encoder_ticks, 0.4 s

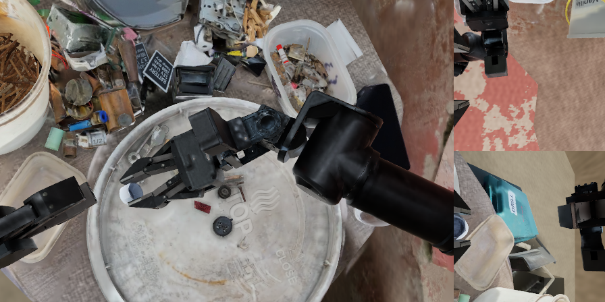R joints -5 -28 39 -98 -7 13 51, 325 22 137, 1 90 -44, 100 -5 -8, 28. L joints -14 50 -42 -87 107 52 -52, 322 103 275, 11 -97 24, -3 24 97, 53. Camera 208 130 864, 16 -33 -93, -40 -88 24
1994,1729,2490,937,1966,2193,2624,28,1894,2622,1571,1053,3265,2644,1455,53

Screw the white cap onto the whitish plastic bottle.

1943,1801,2421,1175,1761,1873,2864,0,1941,2610,1574,1036,3264,2586,1460,55
